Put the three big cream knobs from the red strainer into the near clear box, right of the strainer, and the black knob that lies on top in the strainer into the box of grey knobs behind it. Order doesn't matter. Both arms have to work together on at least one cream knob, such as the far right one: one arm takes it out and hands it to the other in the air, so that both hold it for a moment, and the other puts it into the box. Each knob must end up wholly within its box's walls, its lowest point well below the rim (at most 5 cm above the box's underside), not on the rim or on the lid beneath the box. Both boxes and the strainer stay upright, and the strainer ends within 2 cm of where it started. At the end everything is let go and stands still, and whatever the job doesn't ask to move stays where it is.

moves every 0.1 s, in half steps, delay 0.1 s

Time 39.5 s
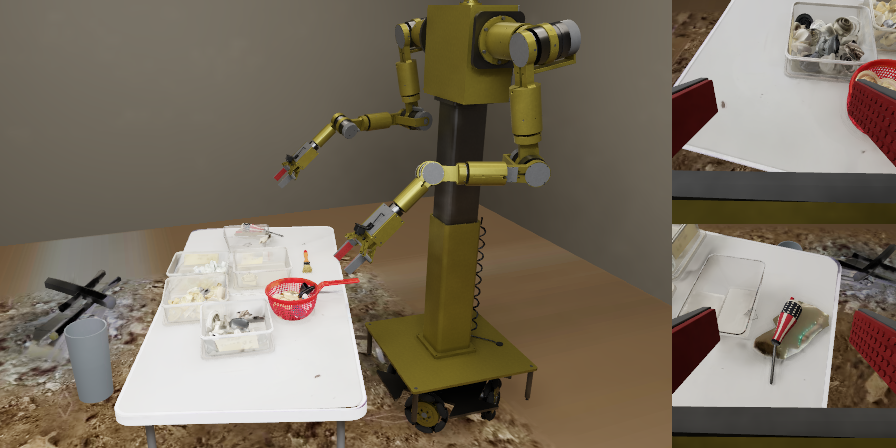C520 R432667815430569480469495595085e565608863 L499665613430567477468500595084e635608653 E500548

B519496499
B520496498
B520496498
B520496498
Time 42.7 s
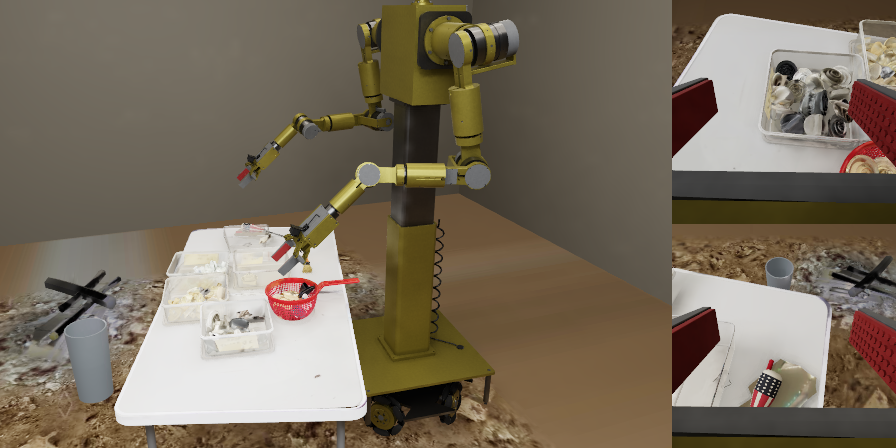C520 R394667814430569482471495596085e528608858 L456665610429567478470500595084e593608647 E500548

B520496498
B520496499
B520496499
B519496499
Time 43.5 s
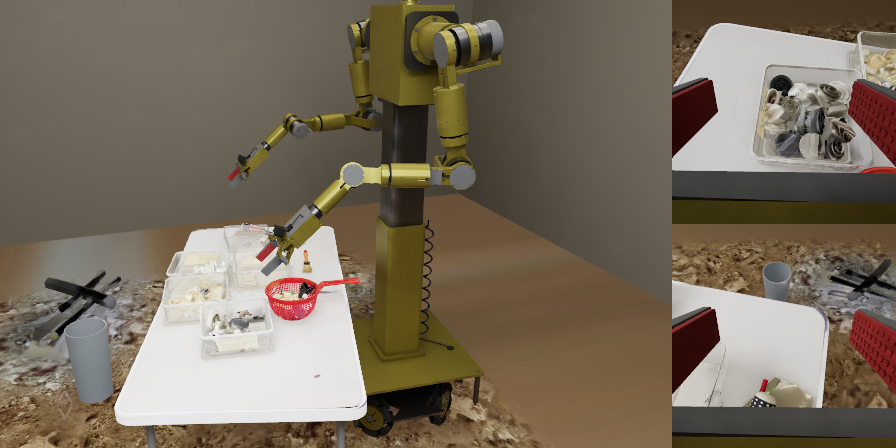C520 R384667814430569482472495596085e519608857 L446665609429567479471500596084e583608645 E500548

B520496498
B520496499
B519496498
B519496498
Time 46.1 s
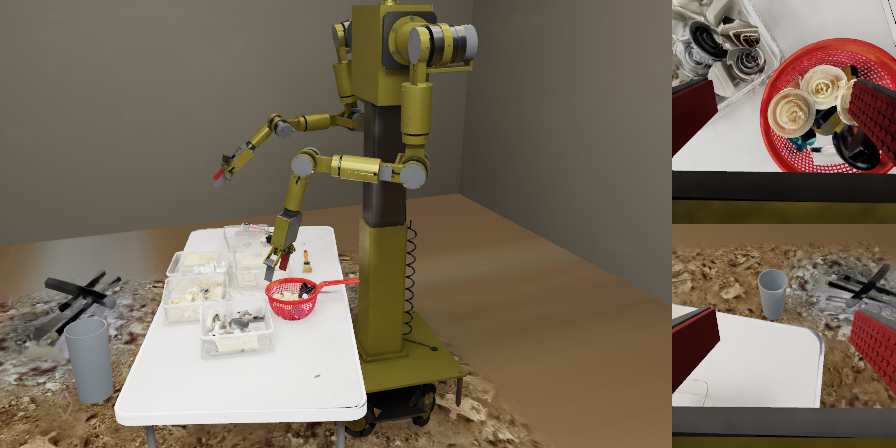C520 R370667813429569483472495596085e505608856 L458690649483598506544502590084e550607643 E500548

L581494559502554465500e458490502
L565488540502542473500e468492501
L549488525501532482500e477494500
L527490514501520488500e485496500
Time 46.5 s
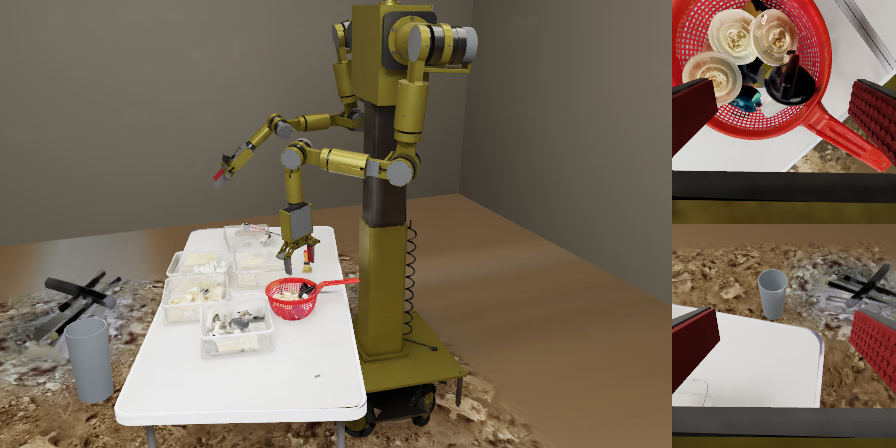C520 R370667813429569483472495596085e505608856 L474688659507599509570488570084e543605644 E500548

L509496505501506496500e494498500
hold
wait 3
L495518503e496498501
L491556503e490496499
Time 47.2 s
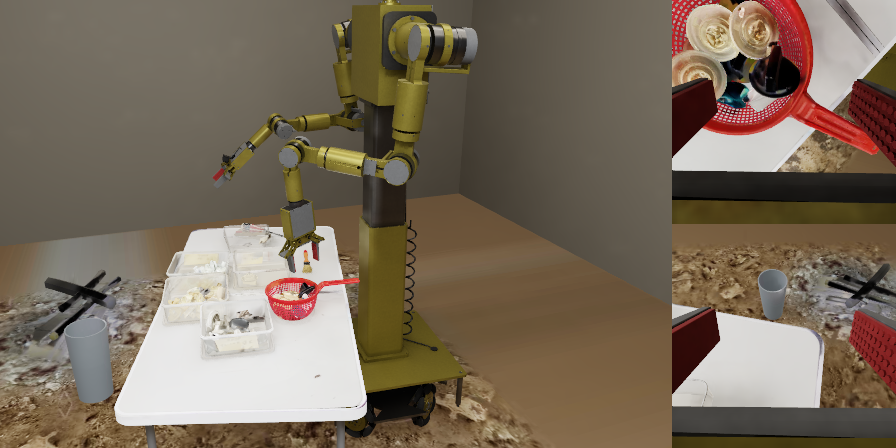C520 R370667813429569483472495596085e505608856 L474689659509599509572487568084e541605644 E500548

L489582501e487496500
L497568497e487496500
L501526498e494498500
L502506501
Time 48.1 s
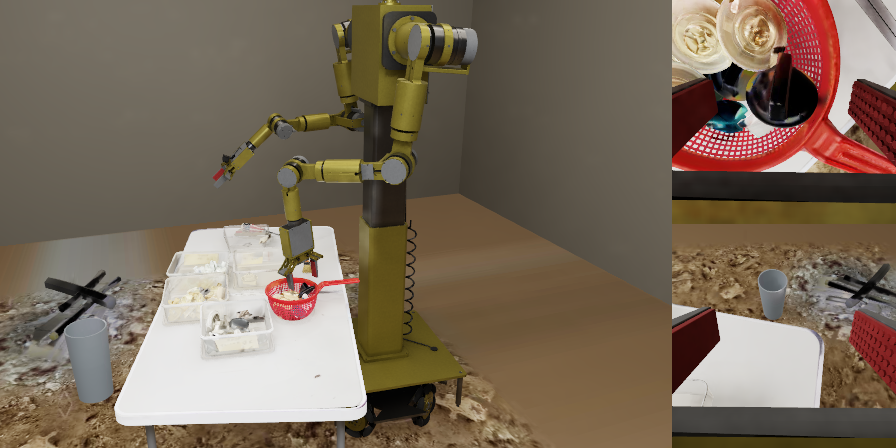C520 R370667813429569483472495596085e505608856 L474702660510599509572486568076e540604644 E500548

L499500498500500500460
L500500500500500500460
L500500500500500500464
L500500500500500500478
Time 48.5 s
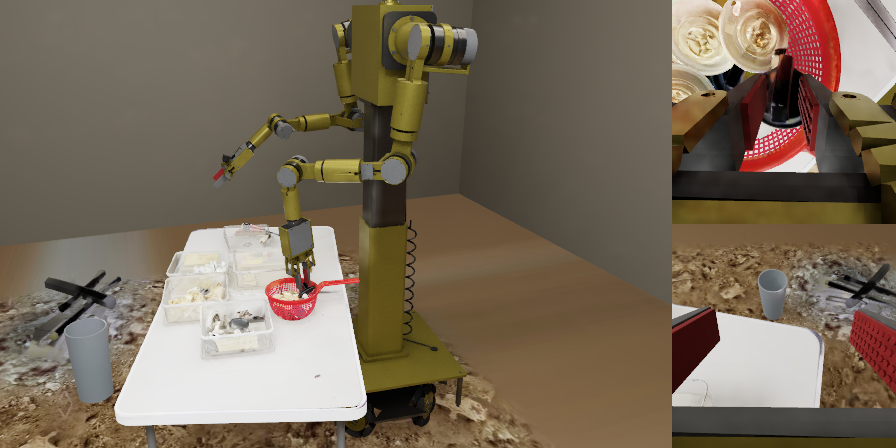C520 R370667813429569483472495596085e505608856 L474702660510599509573487568012e540604643 E500548

L500500500500500500489
L500500500500500500489
L501496496498500499489
L501494496
L500488494
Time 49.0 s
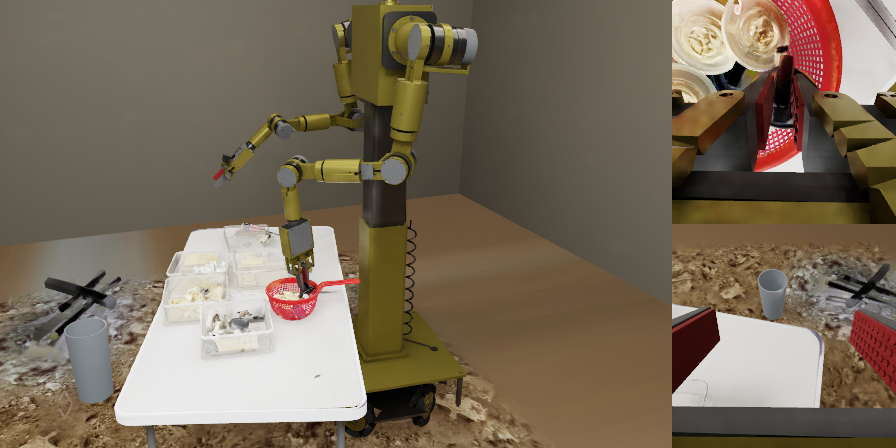C520 R370667813429569483472495596085e505608856 L474701659510599509572486568012e540604643 E500548

L499482489e500498479
L497490495e499498483
L499498496
hold
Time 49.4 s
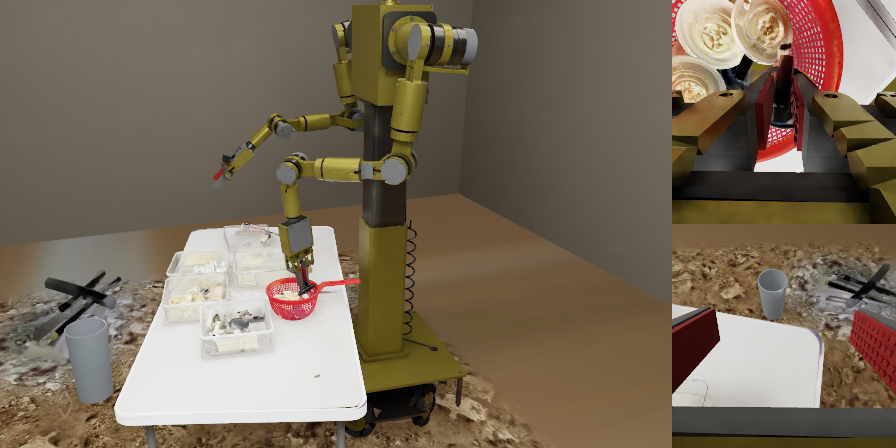C520 R370667813429569483472495596085e505608856 L474699658510599509572487568012e540604641 E500548

hold
L484486489503492505490e506500495
L454454464503476518490e519502487
L438430440503464526490e528504481
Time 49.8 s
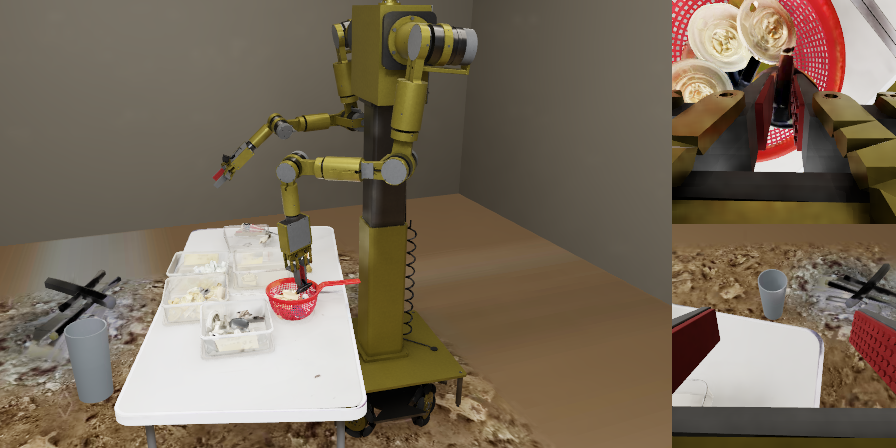C520 R370667814429569483472495596085e505608856 L468694655503599511567490573012e541604640 E500548

L455442447501472519490e523504486
L480474475500488508490e508500494
L497496495
hold
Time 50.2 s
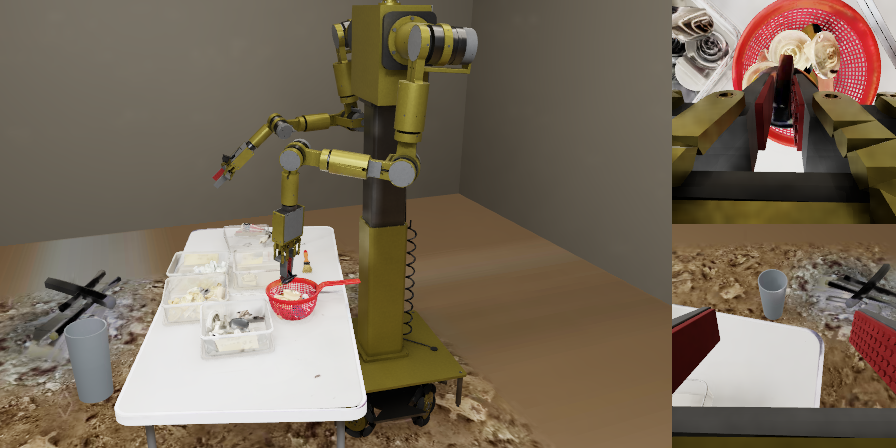C520 R370667813429569483472495596085e505608856 L462687648492599511558495582012e544605638 E500548

hold
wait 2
L493502496501494504490e508502500
L473506484503474518490e533510508
L461508463504454528490e564516517
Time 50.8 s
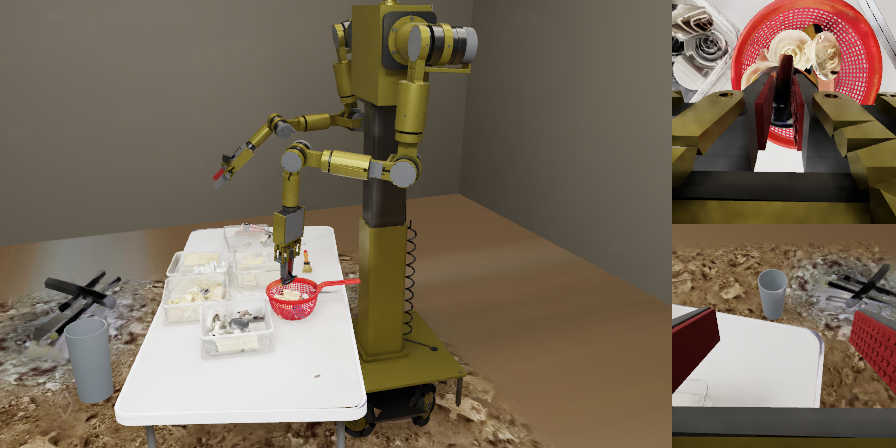C520 R370667814429569483473495596085e505608856 L459687647486598511551498586012e549606639 E500548

L461502441504444535490e581516522
L468490424503444538490e589512524
L482484426503454532490e577506522
L498488449501472519490e550502515
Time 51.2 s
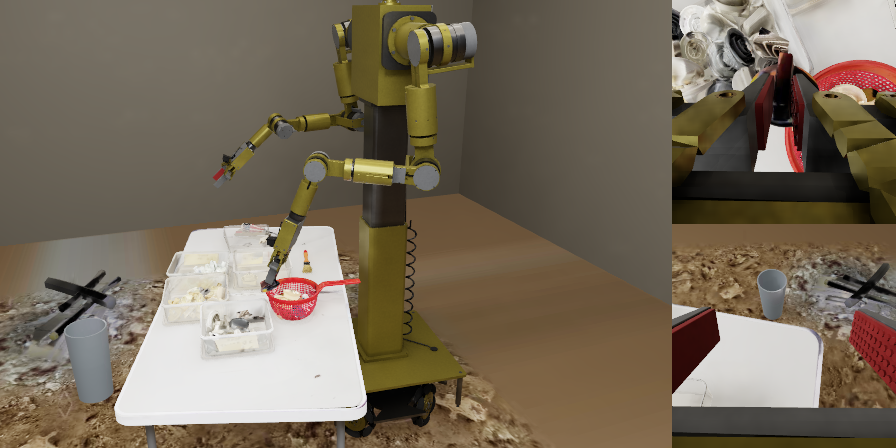C520 R370667814429569483473495596085e505608856 L451685632457590502512504599012e562608642 E500548

L501496482500490506490e519500506
L503500497
hold
hold
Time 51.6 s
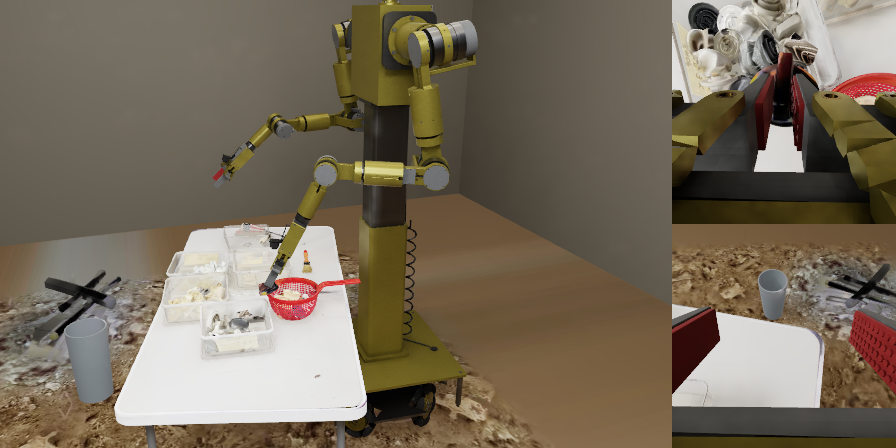C520 R370667813429569483472495596085e505608856 L451685629454589499507504600012e567608644 E500548

hold
L496506493499498502490e502500501
L486522475496488505490e502500501
L477540458495476509490e499500502
L474552448496472513490e499500504
L477560450498474514490e498500506
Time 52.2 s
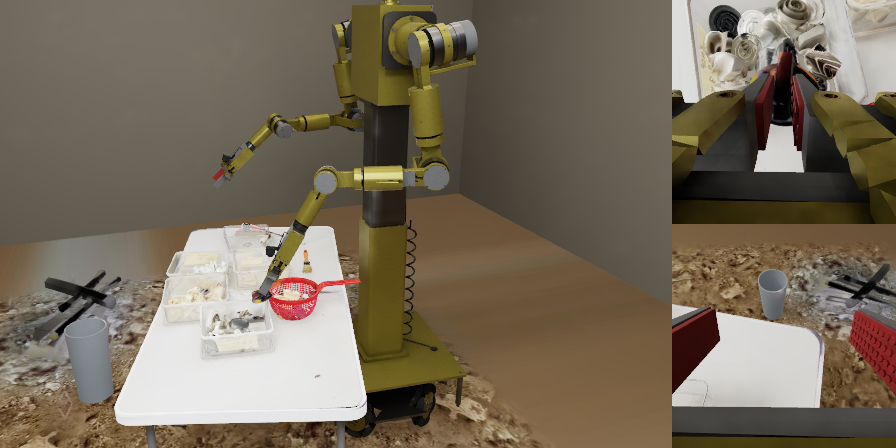C520 R370667813429569483472495596085e505608856 L446691621448585490491507599012e567608644 E500548

L480564461499476516490e496500505
L485560479503482518490e499500504
L492554498504490514490e499500504
L496540507505492510490e497500503
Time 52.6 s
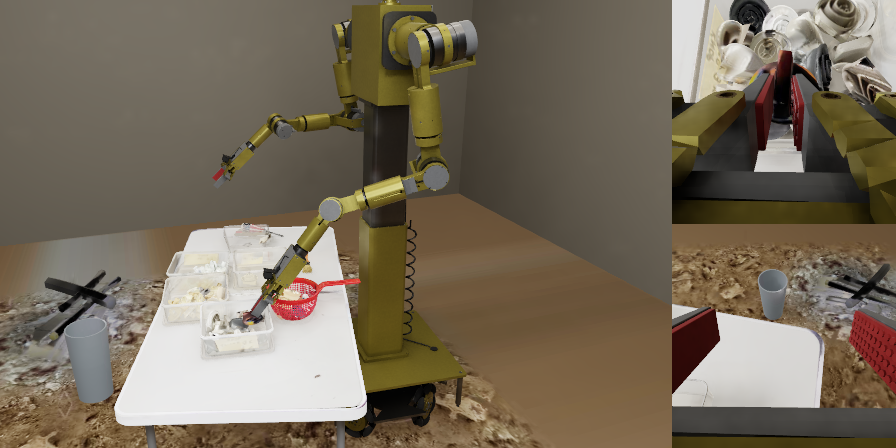C520 R370667813429569483472495596085e505608856 L442704616440578483476503597012e566608645 E500548

L502528509505496506490e498500501
L501512502e500500500
hold
hold
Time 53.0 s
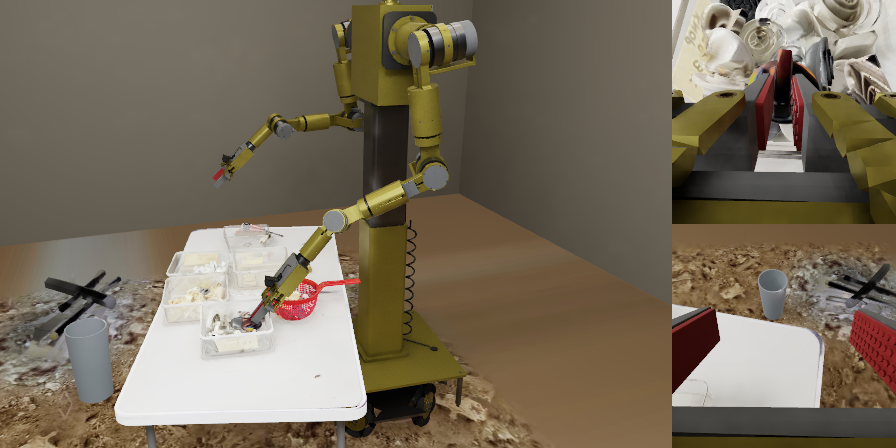C520 R370667813429569483472495596085e505608856 L442707617437576484475500597012e566608645 E500548

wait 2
L500498500500500500540
L500496500500500500540
L500490500500500500540
L500484500500500500534
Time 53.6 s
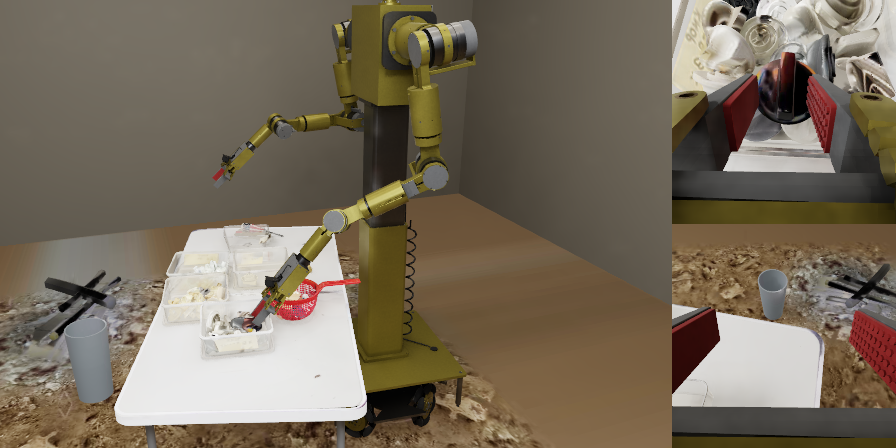C520 R370667813429569483472495596085e505608856 L442706616438577483474500597049e567608645 E500548

L500480500500500500520
L499478502500502500512
L499478502
L500478500
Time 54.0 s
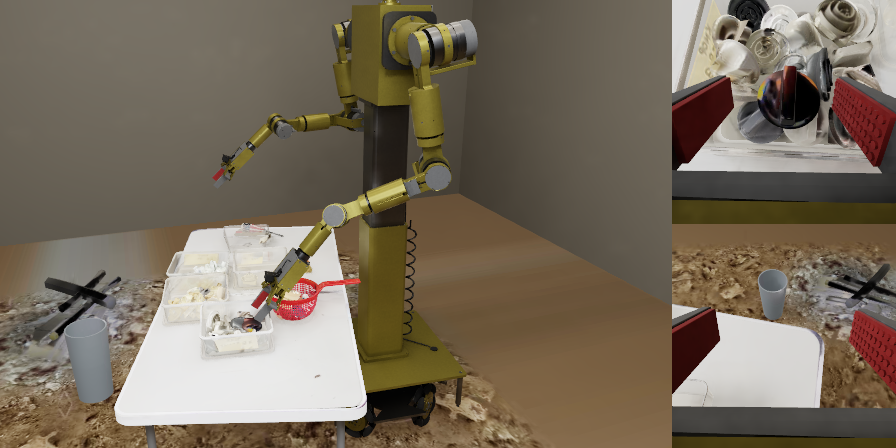C520 R370667813429569483472495596085e505608856 L442702616438577484474500597068e568608644 E500548

L500486500
hold
hold
hold
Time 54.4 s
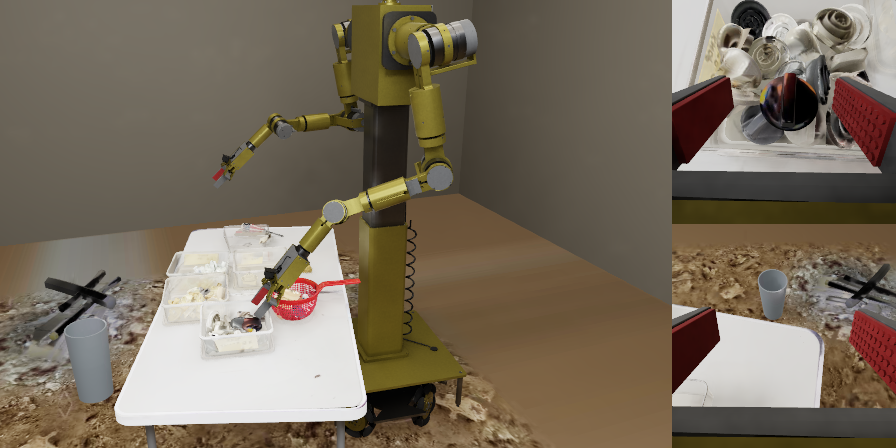C520 R370667813429569483472495596085e505608856 L442700616438577484475500597068e569608643 E500548

L500498500498502499500e499500502
L501494498495506496500e500500500
L502488499492512493500e500500494
L504482501490520493500e503498490
L507478506488524492500e505498491
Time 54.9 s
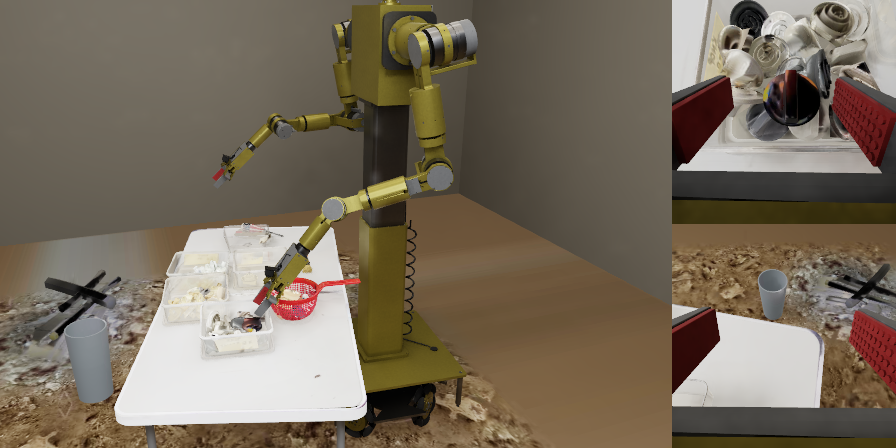C520 R370667813429569483472495596085e505608856 L443698616440578485485507599068e569608642 E500548

L507474511486526490500e503498490
L508474517486530490500e501498488
L506474521488532490500e503498488
L508476521490532491500e503498488
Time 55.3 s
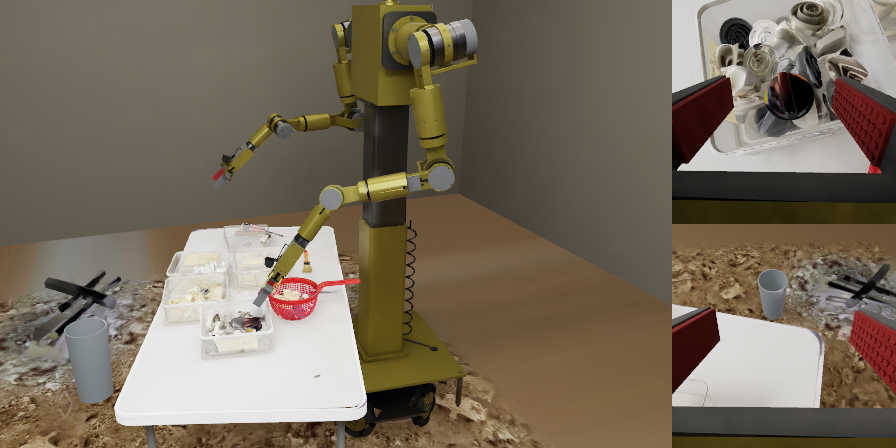C520 R370667813429569483472495596085e505608856 L445693619444582490508517598068e570608640 E500548

L508476521492528493500e503498490
L507482519493520496500e504498493
L502488513496514499500e503500497
L501496504e500500500
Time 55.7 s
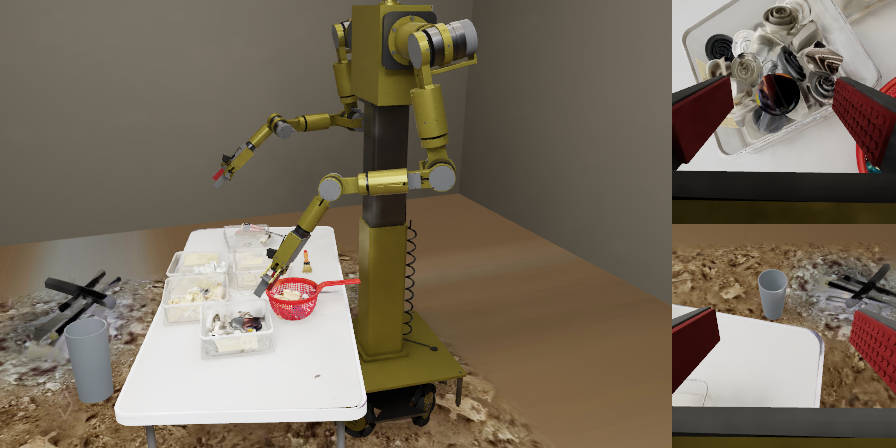C520 R370667813429569483472495596085e505608856 L446689624445584496525521595068e570607638 E500548

hold
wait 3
Le498500501
L502504507495508496500e493500502
L506508516490516493500e489502503
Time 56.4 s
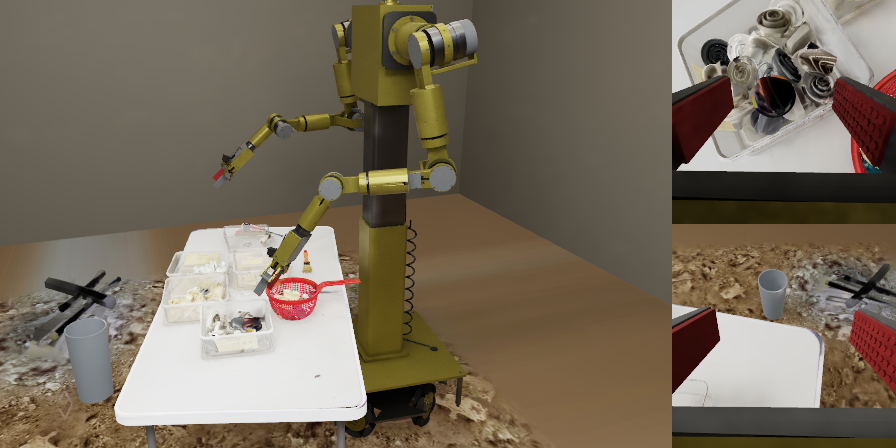C520 R370667813429569483472495596085e505608856 L447690624446584496528522593068e570607638 E500548

L506510521488522490500e486502504
L509512528484530489500e482502503
L509512532481536486500e480502504
L513514533480540484500e477502508
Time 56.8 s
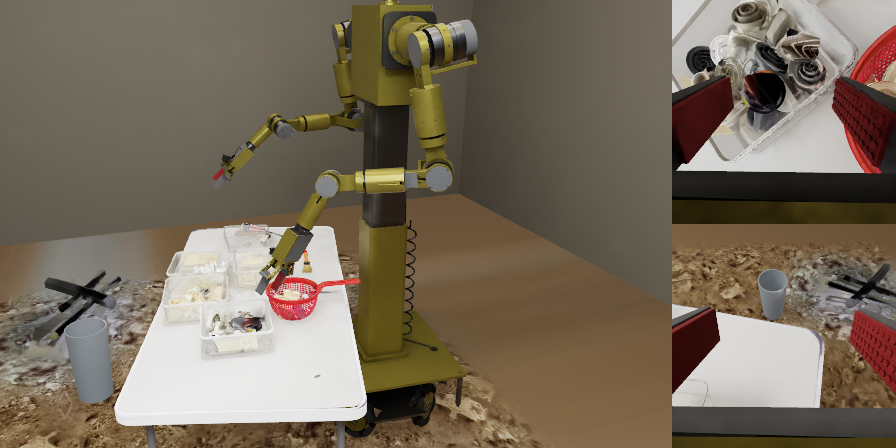C520 R370667813429569483472495596085e505608856 L450693629453588496550530582068e567608639 E500548

L513512535479546486500e475502507
L515510536478550483500e475500507
L517508534476552482500e471500508
L515504534478554483500e472500509
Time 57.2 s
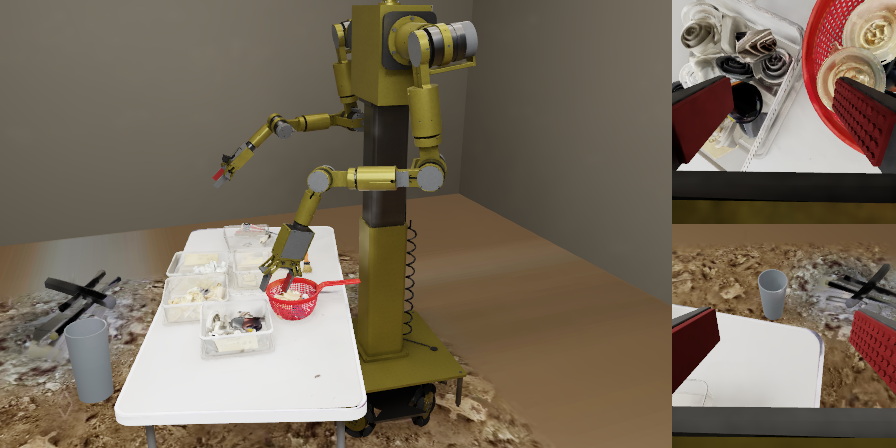C520 R370667813429569483472495596085e505608856 L454695637464593496580533550068e562608640 E500548

L516502530478552483500e472500509
L515498525478552483500e472500509
L517496522480552484500e472498509
L515494519482548484500e475498507
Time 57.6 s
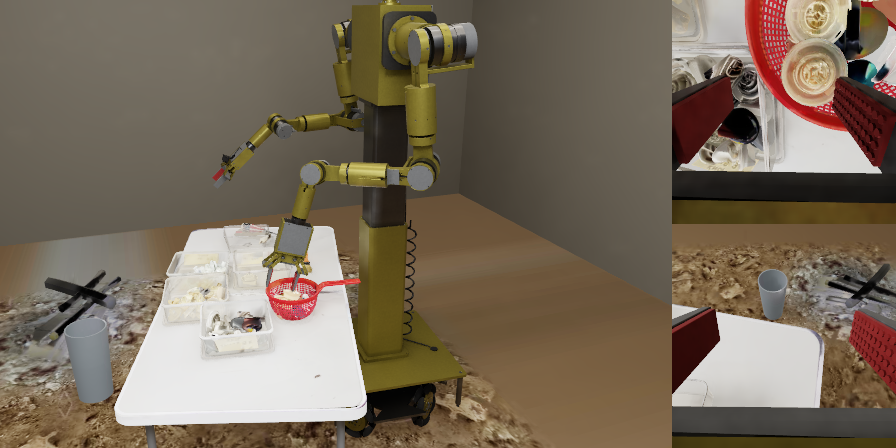C520 R370667813429569483472495596085e505608856 L458696642475597493596525508068e556608642 E500548

L514494517484544485500e475498507
L511492514487542486500e477498508
L508492509489534488500e481498507
L507492506490526491500e486498504
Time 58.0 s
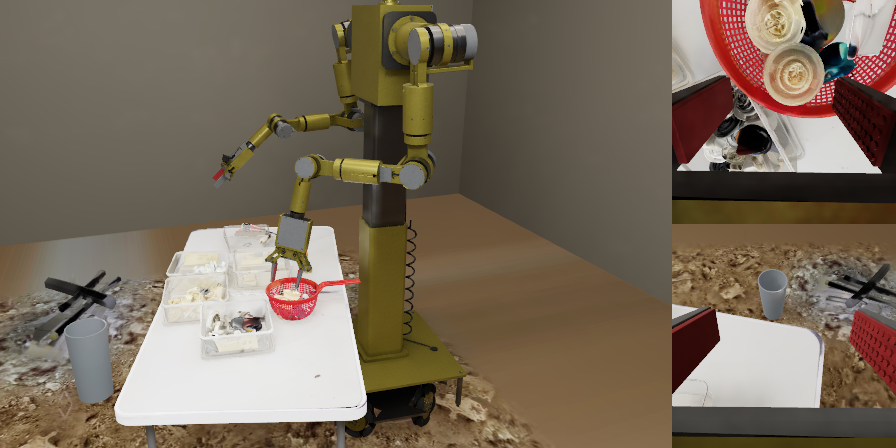C520 R370667813429569483472495596085e505608856 L461694645483598489596514476068e552607643 E500548

L505494506493520494500e491498503
L501496502497512497500e495500503
Le498500501
hold
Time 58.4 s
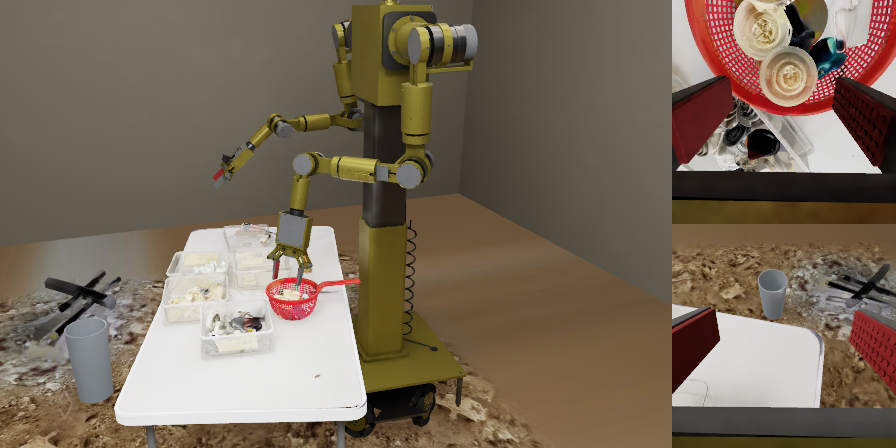C520 R370667813429569483472495596085e505608856 L462693645485598487593510466068e550607644 E500548

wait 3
L497524497e496500499
L495570488e492498493
L498576485e492498491
L501536490e495498496
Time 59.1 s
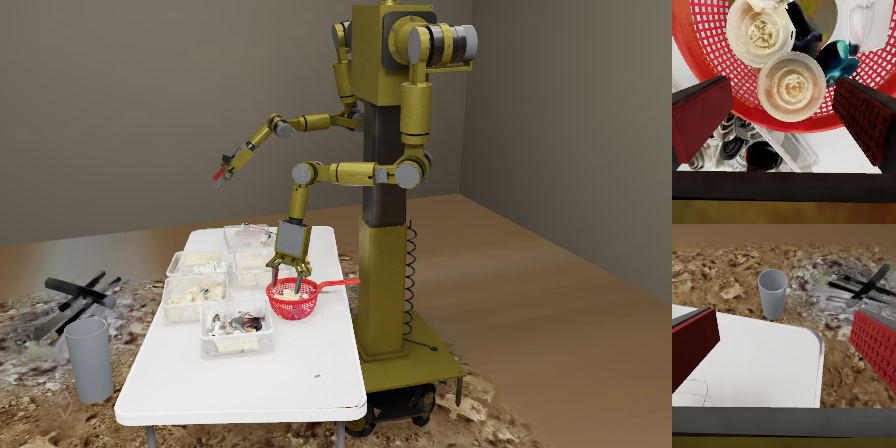C520 R370667813429569483472495596085e505608856 L462704645485598487593509465068e549607644 E500548

L501508496
hold
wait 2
L498504499e496500501
L494514500e491498502
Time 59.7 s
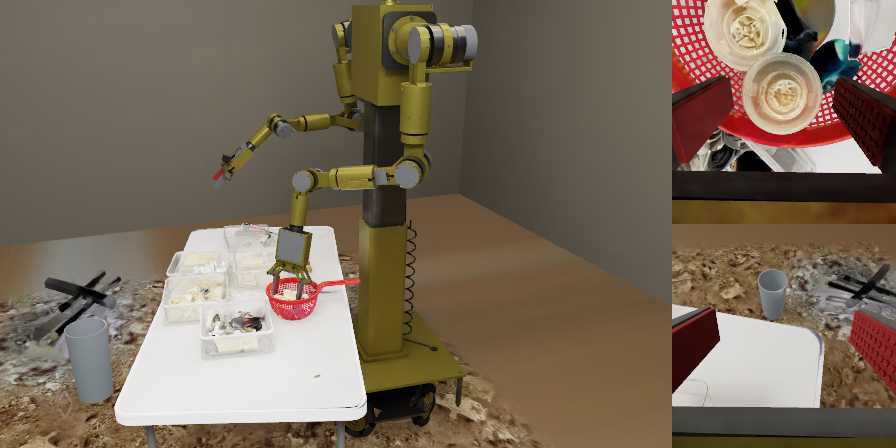C520 R370667813429569483472495596085e505608856 L461705644485598487593509465068e549607643 E500548

L494518500e491498502
L500508500e496500501
hold
hold
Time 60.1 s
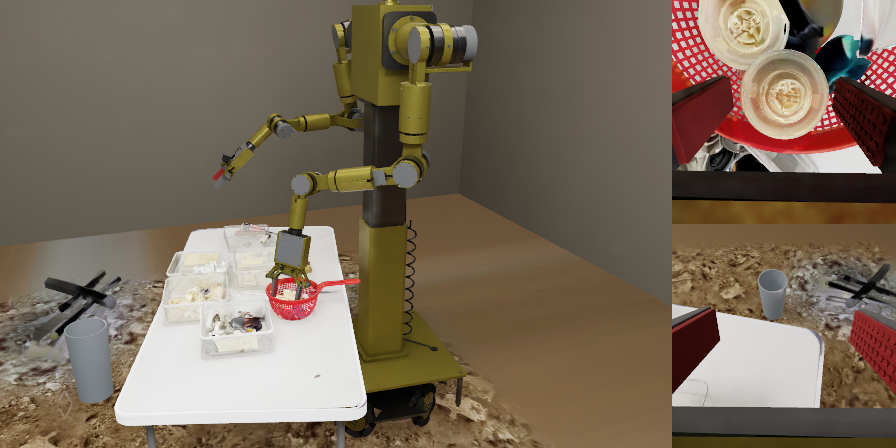C520 R370667813429569483472495596085e505608856 L461708644485598487593509464068e548607643 E500548

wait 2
L500502500500500500495
L502504501500500500495
L501504502500500500495
L502504501500500500492
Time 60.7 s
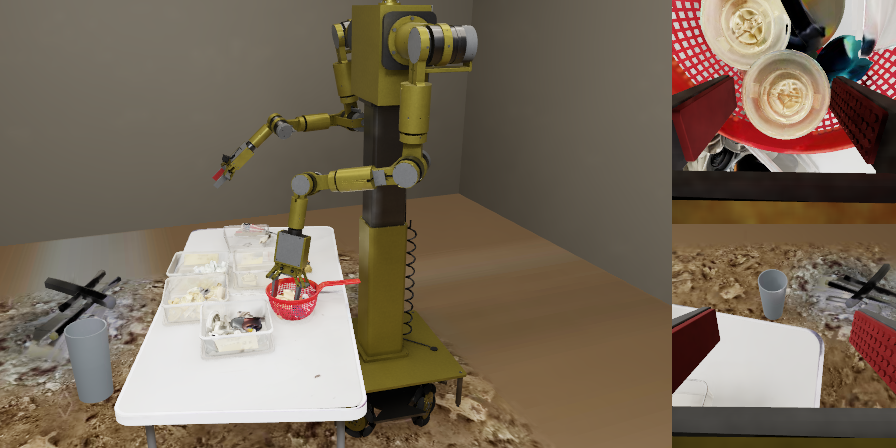C520 R370667813429569483472495596085e505608856 L461708644485598487593509465062e548607643 E500548

L500502500500500500492
L500500500500500500492
L500500500500500500492
L500500500500500500495
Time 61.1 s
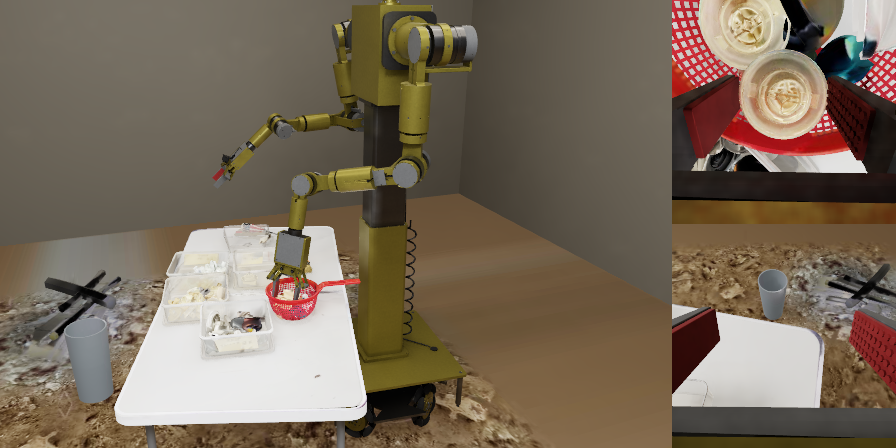C520 R370667813429569483472495596085e505608856 L461708644485598487593510465058e548607643 E500548

L500500500500500500495
L500498500500500500506
L500496500
L500494500
